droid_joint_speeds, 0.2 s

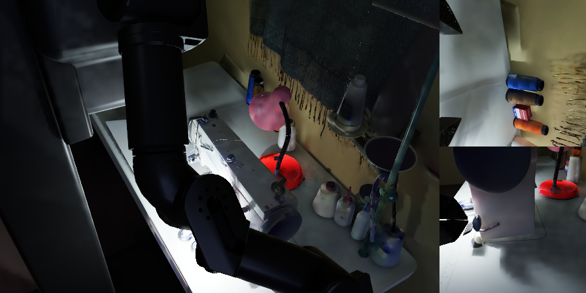R joints 18 -43 -10 -65 -19 51 84, 141 -405 118, 9 80 -59, -6 -59 -81, 0. L joints 42 6 23 -106 3 2 -33, 263 337 151, 79 -21 -58, -26 -97 1, 103. Camera -218 -821 1006, 36 63 -69, 87 -49 0

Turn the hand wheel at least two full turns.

[0.00, -0.11, -0.23, -0.29, -0.26, 0.54, 0.11, 1.00, 0.00, 0.00, 0.00, 0.00, 0.00, 0.00, 0.00, 0.00]
